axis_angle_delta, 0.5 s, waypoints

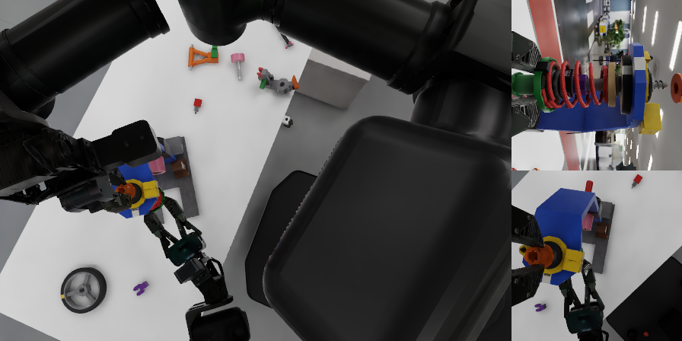R 415 46 374, 0 0 -100, -71 71 0, 22. L 413 52 190, 86 -51 -2, -51 -86 0, 26. Camera 161 16 958, 7 -16 -98, -93 -38 0

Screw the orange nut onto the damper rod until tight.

right position: 0.4 0.2 -0.5; rotation: 0.62 0.78 -0.12 0.3; gripper: 0.0
left rotation: -0.46 0.66 -0.59 0.1; gripper: 0.0
